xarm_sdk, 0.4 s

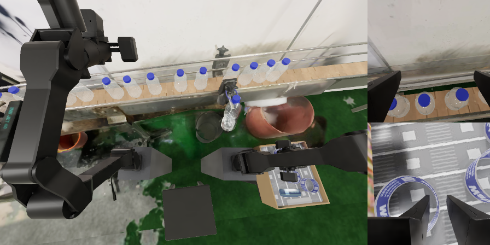R 16 -503 -105, -3 -50 -86, -100 5 1, 19. L 350 238 290, 78 3 -63, 2 -100 -2, 86. Camera -17 1 635, 31 2 -95, 1 -100 -2
right.set_servo_cartesian([15.5, -503.0, -105.2, 179.5, -30.1, -92.7])
right.set_gripper_position(192)
left.set_servo_cartesian([349.9, 237.9, 289.8, -178.1, -51.0, -0.5])
left.set_gripper_position(850)

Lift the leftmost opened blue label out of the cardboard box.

right.set_servo_cartesian([15.7, -503.0, -105.2, 179.4, -30.1, -92.5])
right.set_gripper_position(0)
left.set_servo_cartesian([349.9, 237.9, 289.9, -178.1, -51.1, -0.5])
